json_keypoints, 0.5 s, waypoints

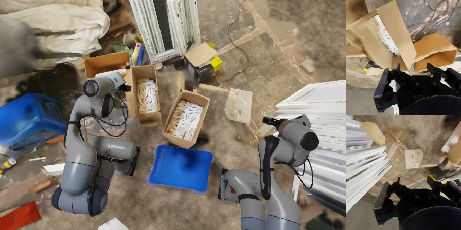R 347 -434 403, 48 1 -88, 1 100 2, 88. L 346 436 401, 46 1 -89, 0 100 1, 88. Camera -52 33 1444, 27 7 -96, 24 -97 0
{"right": {"points": [288.5, -435.9, 508.4, 346.0, -488.1, 402.3, 347.0, -380.3, 404.6]}, "left": {"points": [290.7, 435.4, 507.7, 345.9, 490.3, 401.7, 345.7, 382.6, 400.5]}}

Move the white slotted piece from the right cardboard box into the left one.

{"left": {"points": [290.4, 388.2, 508.0, 341.0, 431.7, 400.0, 340.3, 349.1, 398.0]}}
